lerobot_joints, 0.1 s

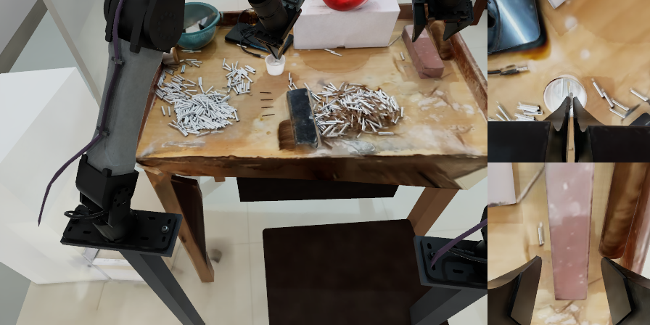R joints 1 138 125 -50 -2 -4, 548 -295 67, 46 5 -89, 9 -100 -1, 67. L joints -28 130 108 -36 1 5, 478 61 56, 46 -25 -85, -53 -85 -4, 3. Camera -253 2 559, 60 15 -79, 14 -99 -8
{"right_j1.pos": 1.1, "right_j2.pos": 137.9, "right_j3.pos": 124.7, "right_j4.pos": -49.6, "right_j5.pos": -2.1, "right_j6.pos": -3.7, "right_grip.pos": 77, "left_j1.pos": -27.5, "left_j2.pos": 130.2, "left_j3.pos": 107.8, "left_j4.pos": -35.6, "left_j5.pos": 0.6, "left_j6.pos": 4.9, "left_grip.pos": 3}

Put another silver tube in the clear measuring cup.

{"right_j1.pos": 1.1, "right_j2.pos": 137.9, "right_j3.pos": 124.7, "right_j4.pos": -49.6, "right_j5.pos": -2.1, "right_j6.pos": -3.7, "right_grip.pos": 78, "left_j1.pos": -26.8, "left_j2.pos": 130.9, "left_j3.pos": 107.8, "left_j4.pos": -34.3, "left_j5.pos": -0.1, "left_j6.pos": 4.7, "left_grip.pos": 0}
